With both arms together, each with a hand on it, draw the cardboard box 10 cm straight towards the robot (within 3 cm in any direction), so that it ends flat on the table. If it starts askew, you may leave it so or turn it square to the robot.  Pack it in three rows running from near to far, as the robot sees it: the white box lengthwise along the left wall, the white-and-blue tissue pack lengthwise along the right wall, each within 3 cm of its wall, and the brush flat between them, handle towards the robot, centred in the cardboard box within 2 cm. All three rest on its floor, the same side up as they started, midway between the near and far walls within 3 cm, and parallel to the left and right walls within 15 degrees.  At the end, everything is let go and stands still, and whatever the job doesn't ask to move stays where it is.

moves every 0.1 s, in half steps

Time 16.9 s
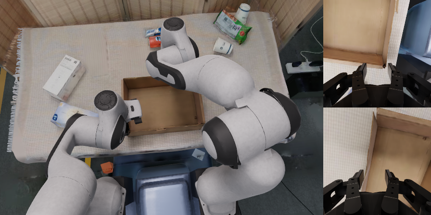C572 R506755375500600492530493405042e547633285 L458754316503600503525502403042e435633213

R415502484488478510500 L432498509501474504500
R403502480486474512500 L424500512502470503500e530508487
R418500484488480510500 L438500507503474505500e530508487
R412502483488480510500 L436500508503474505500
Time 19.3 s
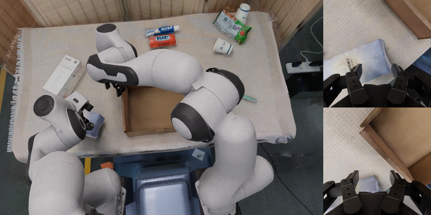C572 R440760355491594466580486442060e527650305 L414756320506599512580502439060e453633221

R406496480486478519500 L445512460501476502500
R395496478484476520500 L436510453501474502500
R411494482488482518500 L448506460501480502500
R407494482486482519500 L447508459501480502500
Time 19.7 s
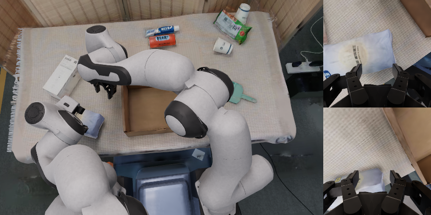C572 R430761352490592461586489451060e523655308 L406757316506599514586502448060e467636228

R403494480486480519500 L447510459500478500500
R398492479485478522500 L444512455499476498500e538512540
R410492483488482518500 L455512460497478499500
R418494484488484518500 L461512463499480498500
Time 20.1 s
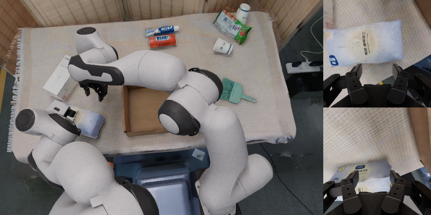C572 R419762349488590457591492459060e518662311 L399758312505599516590502457060e471637233

R427492488489484517500 L468512469498484497500
R433490489489486517500 L470512469498486497500e507500529
R440488492490488514500 L472512473498486497500e502498525
R447488492490490514500 L480512477498488497500
